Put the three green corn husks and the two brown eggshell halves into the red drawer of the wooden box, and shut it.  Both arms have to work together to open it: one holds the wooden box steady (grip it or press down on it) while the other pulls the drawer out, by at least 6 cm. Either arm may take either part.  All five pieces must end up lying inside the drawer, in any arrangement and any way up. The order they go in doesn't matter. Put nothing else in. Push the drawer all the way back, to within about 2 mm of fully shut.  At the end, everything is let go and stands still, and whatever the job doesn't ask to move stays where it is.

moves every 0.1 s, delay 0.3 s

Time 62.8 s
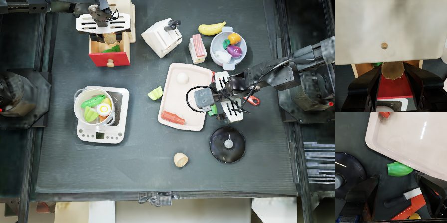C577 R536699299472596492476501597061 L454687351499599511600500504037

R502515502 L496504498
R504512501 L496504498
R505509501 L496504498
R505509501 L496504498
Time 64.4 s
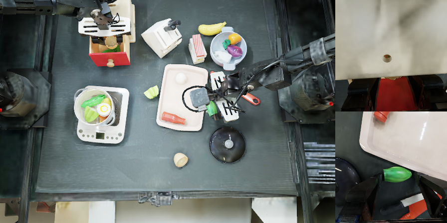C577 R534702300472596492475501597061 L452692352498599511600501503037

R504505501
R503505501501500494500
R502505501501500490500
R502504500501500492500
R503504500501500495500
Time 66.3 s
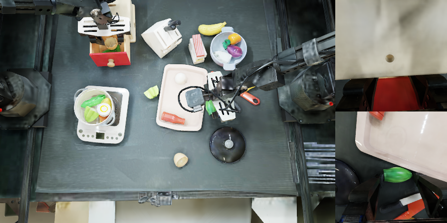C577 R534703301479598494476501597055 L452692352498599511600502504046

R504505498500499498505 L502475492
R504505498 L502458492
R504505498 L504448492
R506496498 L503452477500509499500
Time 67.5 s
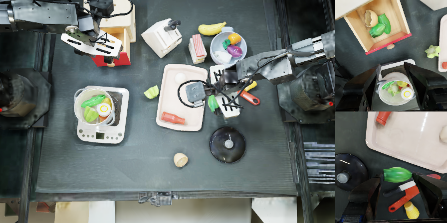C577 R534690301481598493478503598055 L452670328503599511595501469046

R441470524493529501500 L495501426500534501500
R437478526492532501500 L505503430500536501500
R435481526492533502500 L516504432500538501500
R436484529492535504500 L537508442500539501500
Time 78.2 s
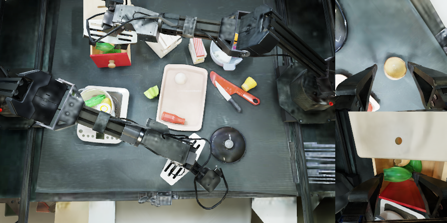C577 R448685347459589517591541504056 L510701256507600494437500422059

R502500498 L500500500500500500492
R502500498 L500500500500500500492
R502500498 L500499500500500500492
R502500498 L500500500500500500492
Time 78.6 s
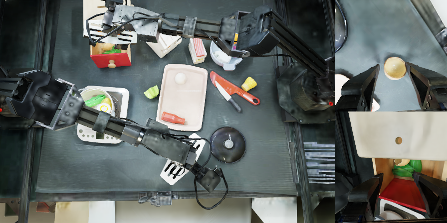C577 R448685347459589517591541504057 L510701256507600494437500422048

R502500498 L500500500500500500492
R502500498 L500500500500500500492
R502500498 L500500500500500500495
R502500499 L500500500500500500495
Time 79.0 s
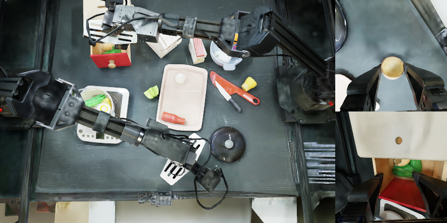C577 R448685347459589517591541504057 L510701256507600494437500422039

R505484500 L500500500500500500506
R509469500
R512452491499495500500 L498483500
R512439481500490502500 L497467501500499500500
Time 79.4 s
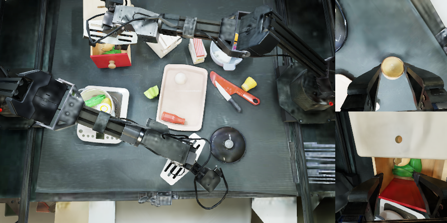C577 R448685347459590517591541505057 L510701256507600494437500422038

R519442466500481502500 L484448506499493499500
R526449452501474501500 L474433510497488497500
R540462448502471499500 L458436517497480498500
R550470451504471498500 L448447521497474499500
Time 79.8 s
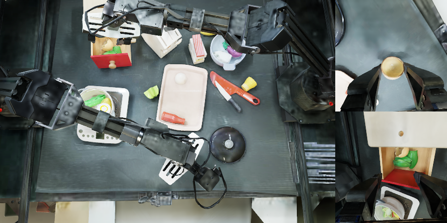C577 R451674345460590515592539508061 L508700257503600495437498422038

R561480464506474496500 L440460524496468498500
R567488473507476495500 L436470526496464498500
R570494479508478494500 L434477527496462498500
R570497481509478494500 L434481528496461498500
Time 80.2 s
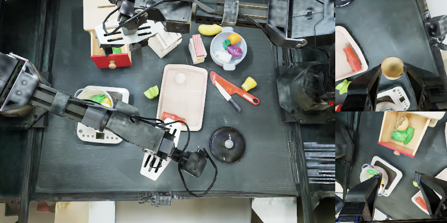C577 R467659328459591503583536542061 L493679262506600494462497407038

R570498480509478493500 L438484533496461498500
R571499480509478493500 L442487536496461498500
R571500480509477493500 L454491548497461498500
R572502481509477492500 L467493560498460498500
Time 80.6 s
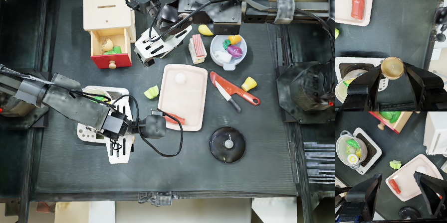C577 R489656323464593502572527564061 L472672270510599494505493400038

R570504482509478491500 L484497572498461498500
R569504482509479492500 L494500576499463498500
R555505486507483493500 L501502578499464498500
R542505489505487494500 L503503578499465498500
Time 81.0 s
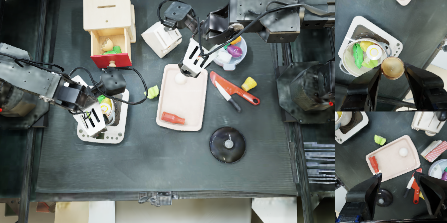C577 R517654317470595504550512586061 L454666286517599496556487418038

R523507494503492495500 L504503578499465498500
R510507497502496496500 L504503577499465498500
R502508498501498497500 L505502577498466498500
R500508498 L506502577498466498500
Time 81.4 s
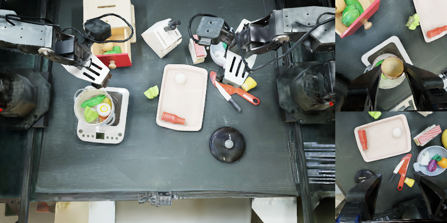C577 R535653313474596507534502594061 L453666312521598502585483451038

R500507498 L506511563499472498500
R500507498 L505521548499479499500
R500507498 L505533526500490500500
R500507498 L504541513500496501500
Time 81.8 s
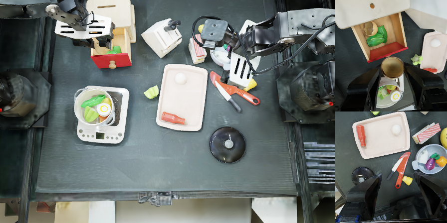C577 R537653313474596508532500595061 L453666335522597508597479486038

R499507498 L502544504
R499507498 L500544502
R499507498 L499538501
R499507498 L499532500
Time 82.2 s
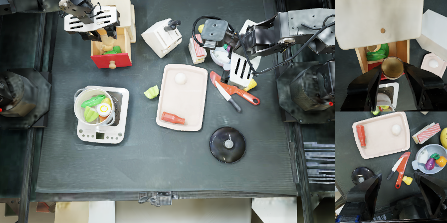C577 R537653313474596508532500595061 L455674347523597512597477503038

R499507498 L498521500
R499506499 L498513500
R500504499 L498508500
R500503499 L497507500
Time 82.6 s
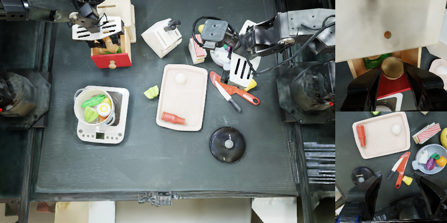C577 R537653313474596508532500595061 L455686347522597512597477504038

R500503499 L497507500
R501502499 L497507500
R500502499 L497507500
L497506500
L498506499
L497506500
L497506499
L497506500
L497506499
L497506500
L497506500
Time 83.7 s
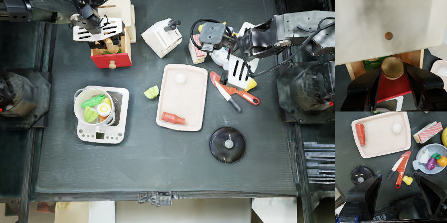C577 R537655313476597508531500595061 L456687347522597512597477504038

L497506500
L498506500
L497506499
L498505499
L498504500
L498504500
L498504500
L498504499
L498504499
L498504500
L498504500500500501514
L498504500500500501510
L498504500500500501506
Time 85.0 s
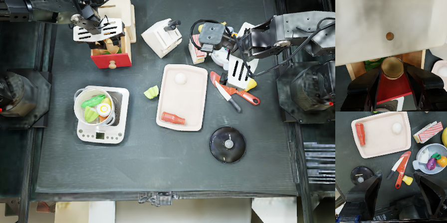C577 R537655313476597508531500595061 L455688347522597512597478504038

L498504500
L498503500
L498503500
L496489501
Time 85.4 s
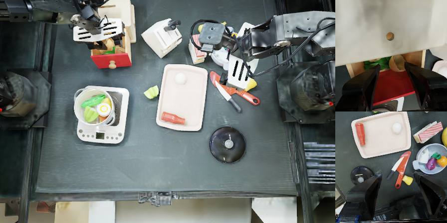C577 R537655313476597508531500595061 L455688347522597512597477504048

L494474502
L497457497504500502500
L500447494509500503500
L502465478521501509500
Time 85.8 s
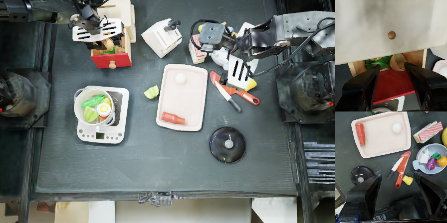C577 R537655313476597508531500595061 L455688347521597512598478504048

L502485465531501514500
L503500458537503518500
L501507459538503520500
L501518471536502518500
